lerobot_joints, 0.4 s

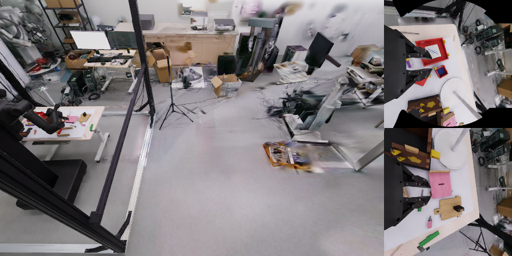R joints 3 -25 18 -116 -78 49 -72, 384 -208 96, 46 -15 -88, -22 -97 5, 28. L joints -23 52 -31 -109 84 61 35, 460 245 153, 47 -14 -87, -30 -95 0, 33. Camera -1253 -1711 1713, 67 -1 -74, -2 -100 0
{"right_j1.pos": 3.1, "right_j2.pos": -25.2, "right_j3.pos": 18.3, "right_j4.pos": -115.8, "right_j5.pos": -78.0, "right_j6.pos": 48.6, "right_j7.pos": -72.0, "right_grip.pos": 26, "left_j1.pos": -23.2, "left_j2.pos": 52.5, "left_j3.pos": -31.4, "left_j4.pos": -109.0, "left_j5.pos": 83.5, "left_j6.pos": 61.5, "left_j7.pos": 34.7, "left_grip.pos": 31}

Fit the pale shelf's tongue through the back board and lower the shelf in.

{"right_j1.pos": -8.2, "right_j2.pos": -27.5, "right_j3.pos": 12.6, "right_j4.pos": -102.9, "right_j5.pos": -86.1, "right_j6.pos": 59.0, "right_j7.pos": -67.8, "right_grip.pos": 28, "left_j1.pos": -22.8, "left_j2.pos": 52.6, "left_j3.pos": -31.3, "left_j4.pos": -109.2, "left_j5.pos": 83.5, "left_j6.pos": 61.2, "left_j7.pos": 34.7, "left_grip.pos": 31}
